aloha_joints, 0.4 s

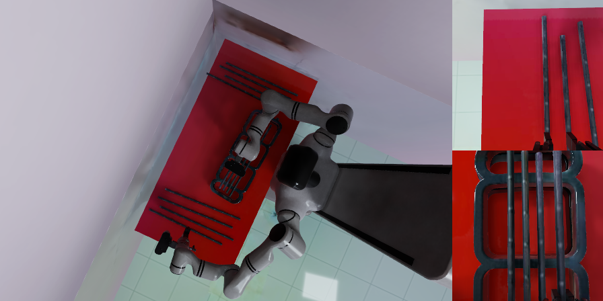R joints 77 110 -125 -83 -115 -100 178, 255 0 87, 0 0 -100, 100 -9 0, 11. L joints -23 -65 94 64 110 88 -174, 336 480 99, 11 0 -99, -1 -100 -1, 26. Camera 302 68 1326, 2 -4 -100, -91 -42 0
[-0.410, -1.133, 1.635, 1.113, 1.922, 1.538, -3.029, 0.41, 1.344, 1.927, -2.175, -1.452, -2.007, -1.747, 3.109, 0.17]

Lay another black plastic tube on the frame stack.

[-0.415, -1.193, 1.666, 1.048, 1.958, 1.468, -3.000, 0.41, 1.315, 1.943, -2.208, -1.440, -2.038, -1.712, 3.096, 0.00]
